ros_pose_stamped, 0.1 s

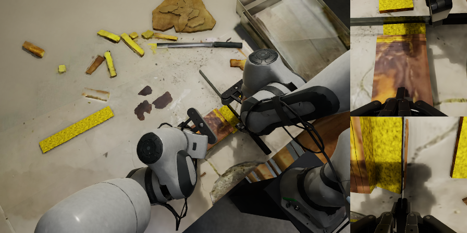R 260 -299 44, -30 6 -95, 2 -100 -7, 17. L 347 -133 58, -3 -49 -87, -100 7 -1, 1. Camera 233 58 943, 24 -19 -95, -61 -79 0
right_pose: {position: {x: 0.2603, y: -0.2991, z: 0.0435}, orientation: {x: -0.988, y: -0.014, z: 0.152, w: 0.033}}
right_gripper: {position: 0.0171}
left_pose: {position: {x: 0.3470, y: -0.1333, z: 0.0578}, orientation: {x: 0.660, y: -0.708, z: 0.174, w: 0.183}}
left_gripper: {position: 0.0008}

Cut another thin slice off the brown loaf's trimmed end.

right_pose: {position: {x: 0.2609, y: -0.2837, z: 0.0557}, orientation: {x: -0.988, y: -0.017, z: 0.142, w: 0.054}}
right_gripper: {position: 0.0000}
left_pose: {position: {x: 0.3446, y: -0.1362, z: 0.0598}, orientation: {x: 0.668, y: -0.698, z: 0.177, w: 0.187}}
left_gripper: {position: 0.0005}
